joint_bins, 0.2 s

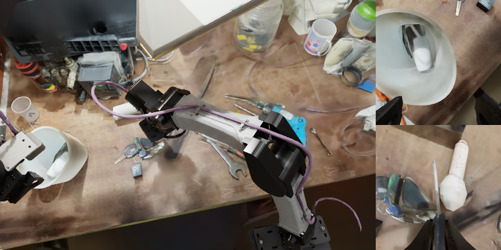R joints 43 118 96 -49 6 16, 358 -7 98, 30 13 -95, 43 -90 2, 11. L joints 8 72 76 -79 17 58, 243 296 235, 28 -26 -93, -78 -62 -7, 66. Camera -18 -19 857, 44 -9 -90, -20 -98 0

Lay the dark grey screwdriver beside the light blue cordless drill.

116 114 110 134 125 120 0 128 128 128 128 128 128 188
